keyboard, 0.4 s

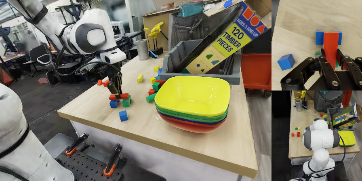R -140 306 548, -2 100 0, 14 1 99, 28. Camera 356, -9 48 87, 98 19 0

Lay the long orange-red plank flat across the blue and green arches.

> s1 x28
